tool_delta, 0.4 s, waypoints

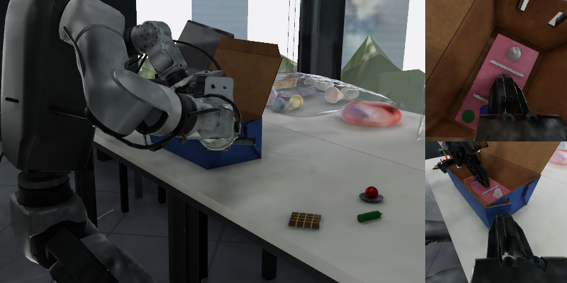R 13 260 949, 6 37 93, 100 1 -6, 0. L -12 281 1074, 49 83 -27, -48 0 -88, 0. Camera 326, 0 27 96, 100 0 0

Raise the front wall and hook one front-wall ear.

R506501508513502495500 L484505506498494500500
